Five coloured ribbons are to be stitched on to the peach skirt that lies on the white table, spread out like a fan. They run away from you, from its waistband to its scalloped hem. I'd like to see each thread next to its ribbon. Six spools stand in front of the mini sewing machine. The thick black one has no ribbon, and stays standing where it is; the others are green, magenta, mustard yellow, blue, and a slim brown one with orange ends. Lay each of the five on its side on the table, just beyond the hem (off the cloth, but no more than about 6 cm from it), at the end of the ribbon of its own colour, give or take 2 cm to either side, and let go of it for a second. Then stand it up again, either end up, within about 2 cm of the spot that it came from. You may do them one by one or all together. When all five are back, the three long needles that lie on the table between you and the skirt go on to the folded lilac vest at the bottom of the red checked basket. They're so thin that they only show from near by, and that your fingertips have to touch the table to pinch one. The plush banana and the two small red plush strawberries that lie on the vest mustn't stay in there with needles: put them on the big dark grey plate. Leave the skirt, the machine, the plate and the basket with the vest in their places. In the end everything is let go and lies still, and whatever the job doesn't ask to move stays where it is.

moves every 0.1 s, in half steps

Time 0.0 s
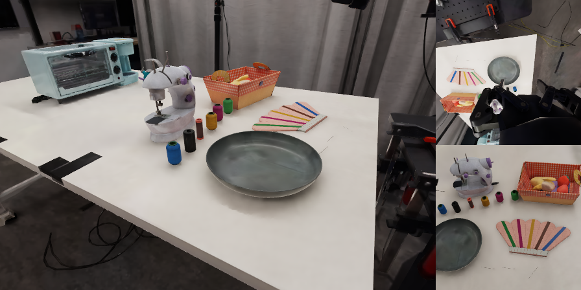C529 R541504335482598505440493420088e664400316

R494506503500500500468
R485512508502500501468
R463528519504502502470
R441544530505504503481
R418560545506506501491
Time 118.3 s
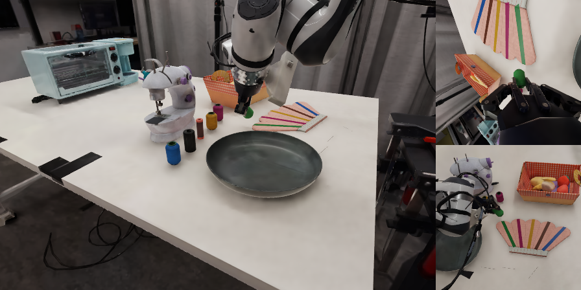C529 R520567421502578563471561426030e578428342

R494484515511426431490
R490482519511426431490
R487482520511424431490
R485482519511424431490
R486482518511424431490
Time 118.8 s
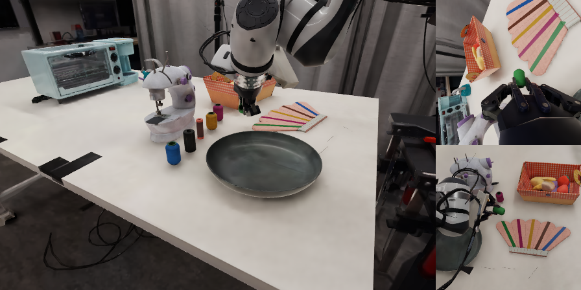C529 R520567422503574568535563430030e579428342

R488482514510426433490
R487482511510426433490
R488482510511426431490
R488482510511426431490
R489484508513426432490
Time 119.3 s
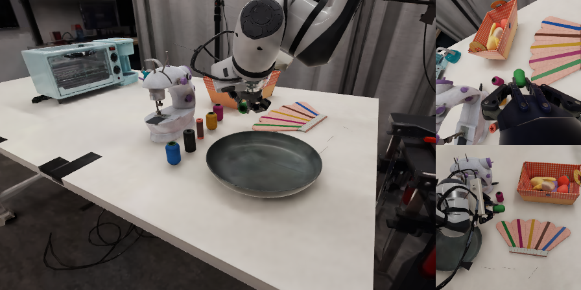C529 R520566422500570572585538463030e578428342

R486492509516430431490
R484500510517432432490
R483522511518446444490
R480544512517460455490
R479552514515476472490
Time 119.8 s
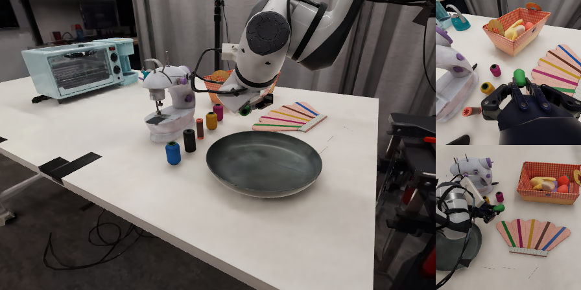C529 R520569422498566575600505498030e577430342

R476550515513486484490
R474540516511490492490
R474530516509494496490
R474520516510496498490
R475516514509496500490
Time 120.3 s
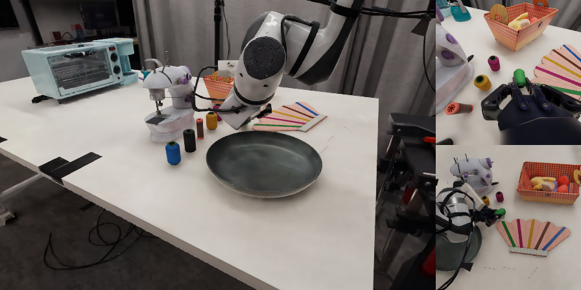C529 R519576422499564577600499502030e573436342

R477514513508498502490
R478512511506498501490
R478508511506498501490
R479504509507498504490
R481504510507500504490
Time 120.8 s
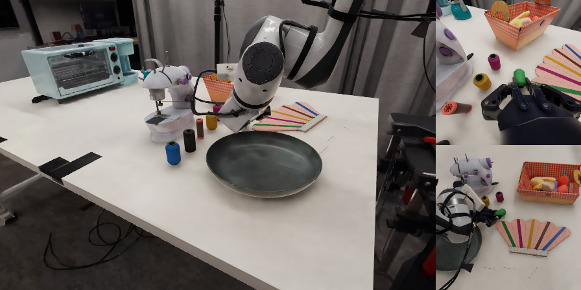C529 R519577423499564577600498503030e572438342

R481502510505500503490
R481502510507500504490
R484502510505500503490
R489504508
R495504504
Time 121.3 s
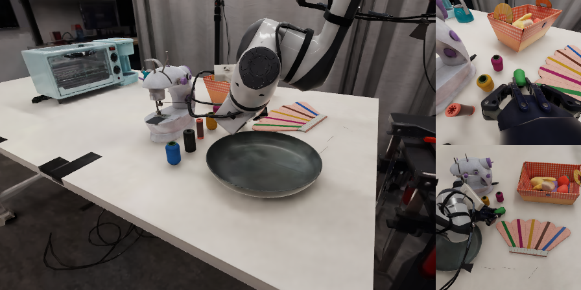C529 R517577424498562579600499503030e571439342

hold
hold
hold
R503500499500500500525
R503500499500500500525
